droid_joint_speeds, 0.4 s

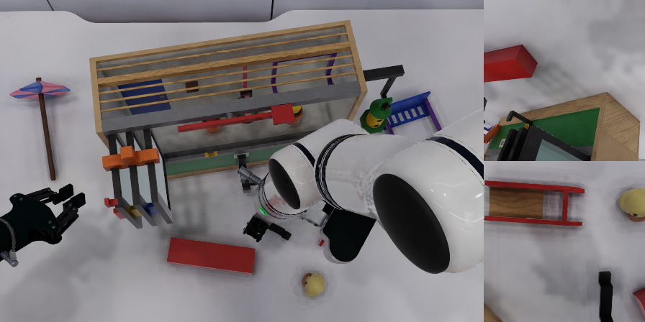R joints 115 104 -37 72 -1 17 -209, 317 -23 77, 7 10 -99, -85 52 0, 12. L joints -55 -80 65 -80 72 88 163, 331 238 143, 60 -62 -50, 57 77 -27, 17. Camera 156 4 868, 30 0 -96, -1 -100 0

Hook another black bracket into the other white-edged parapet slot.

[0.08, -0.09, -0.02, 0.15, 0.14, -0.06, 0.20, 1.00, 0.00, 0.00, 0.00, 0.00, 0.00, 0.00, 0.00, 0.67]
